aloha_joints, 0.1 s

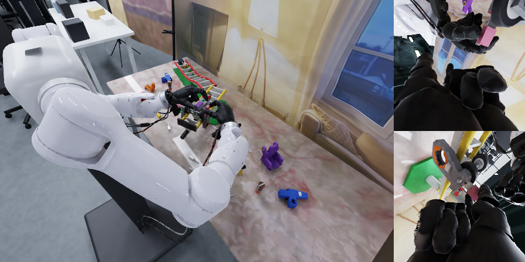R joints -47 -42 17 -75 14 -40 -4, 457 -69 211, -40 91 1, -91 -40 13, 19, tips -12 -136 178, -11 -168 180, -18 -134 104, -4 -136 98, 14 -135 95. L joints 90 -73 -51 -102 55 -6 27, 398 -91 281, 0 -100 5, 91 2 42, 38, tips 3 128 197, 6 178 185, 1 131 108, 14 131 99, 30 132 94. Camera 39 -550 773, 39 54 -75, 81 -59 0
[1.569, -1.281, -0.895, -1.785, 0.963, -0.112, 0.467, 0.41, 0.003, 0.128, 0.197, 0.006, 0.178, 0.185, 0.001, 0.131, 0.108, 0.014, 0.131, 0.099, 0.030, 0.132, 0.094, -0.827, -0.735, 0.296, -1.308, 0.240, -0.699, -0.078, 0.20, -0.012, -0.136, 0.178, -0.011, -0.168, 0.180, -0.018, -0.134, 0.104, -0.004, -0.136, 0.098, 0.014, -0.135, 0.095]

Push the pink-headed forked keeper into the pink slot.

[1.569, -1.281, -0.895, -1.785, 0.963, -0.112, 0.467, 0.43, 0.004, 0.129, 0.197, 0.007, 0.178, 0.185, 0.001, 0.131, 0.108, 0.014, 0.131, 0.099, 0.030, 0.132, 0.094, -0.830, -0.741, 0.294, -1.297, 0.234, -0.706, -0.081, 0.02, -0.012, -0.135, 0.178, -0.011, -0.168, 0.181, -0.018, -0.134, 0.104, -0.004, -0.136, 0.098, 0.014, -0.135, 0.095]
